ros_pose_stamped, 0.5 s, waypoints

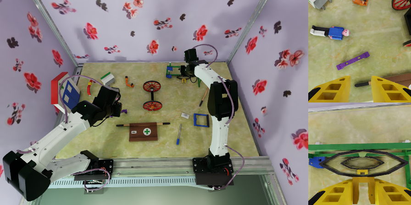R 551 -222 99, 57 -3 -82, -6 -100 0, 24. L 266 189 174, 57 -7 -82, -15 -99 -2, 26. Camera -106 -5 847, 50 -1 -86, -1 -100 0
right_pose: {position: {x: 0.5514, y: -0.2219, z: 0.0991}, orientation: {x: 0.954, y: -0.027, z: 0.298, w: 0.007}}
right_gripper: {position: 0.0240}
left_pose: {position: {x: 0.2659, y: 0.1891, z: 0.1735}, orientation: {x: 0.950, y: -0.076, z: 0.301, w: 0.011}}
left_gripper: {position: 0.0256}

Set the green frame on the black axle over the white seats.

right_pose: {position: {x: 0.5391, y: -0.1689, z: 0.1649}, orientation: {x: 0.927, y: 0.091, z: 0.349, w: -0.101}}
right_gripper: {position: 0.0005}
left_pose: {position: {x: 0.2659, y: 0.1891, z: 0.1736}, orientation: {x: 0.950, y: -0.076, z: 0.301, w: 0.011}}
left_gripper: {position: 0.0264}
